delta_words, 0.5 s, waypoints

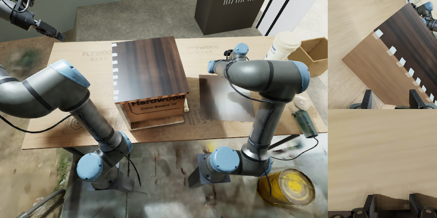R 448 1003 849, 1 97 25, 100 0 -5, 49. L -458 533 658, 73 68 5, 60 -59 -54, 53. Camera 1014, 0 88 48, 100 0 0

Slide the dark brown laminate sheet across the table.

R left 2 up 1 near 14 tipaway 0 L right 0 tipaway 0
